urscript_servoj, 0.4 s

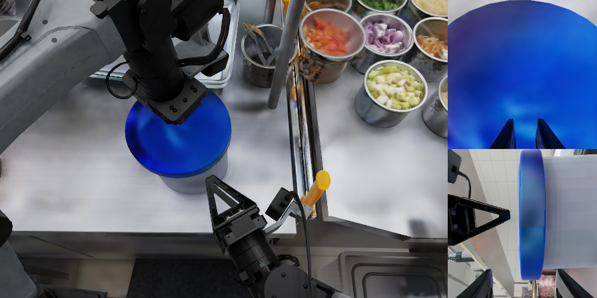R joints 70 84 9 77 34 89, 201 -6 169, 81 59 3, 2 2 -100, 46. L joints -35 111 115 -90 0 0, 305 66 206, 7 -6 -100, -58 -82 1, 17. Camera 44 -37 667, 41 4 -91, 11 -99 0
servoj([1.2230, 1.4590, 0.1533, 1.3373, 0.5924, 1.5609]) # right
rq_move(135) # right
servoj([-0.6041, 1.9296, 2.0107, -1.5629, 0.0070, 0.0074]) # left
rq_move(210) # left

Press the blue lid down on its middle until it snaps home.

servoj([1.2991, 1.2516, 0.1823, 1.0986, 0.6683, 1.5627]) # right
rq_move(99) # right
servoj([-0.6056, 1.5944, 1.7194, -1.4725, 0.0052, 0.0068]) # left
rq_move(99) # left
